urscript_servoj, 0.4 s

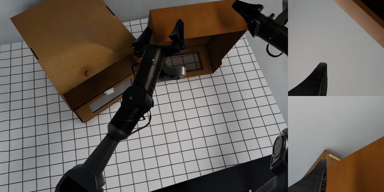R joints -30 107 -99 86 59 -31, 517 -370 376, 87 48 -12, 17 -52 -83, 100. L joints -49 128 -132 68 17 74, 501 -136 384, 86 -51 3, 41 67 -62, 100. Camera 85 11 968, 37 -8 -92, -22 -98 0
servoj([-0.5166, 1.8610, -1.7333, 1.5077, 1.0371, -0.5468]) # right
rq_move(0) # right
servoj([-0.8619, 2.2387, -2.3101, 1.1890, 0.2908, 1.2936]) # left
rq_move(1) # left

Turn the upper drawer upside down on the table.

servoj([-0.4936, 1.8196, -1.6967, 1.5433, 1.0875, -0.5834]) # right
servoj([-0.9164, 2.2170, -2.2660, 1.2254, 0.2683, 1.2720]) # left
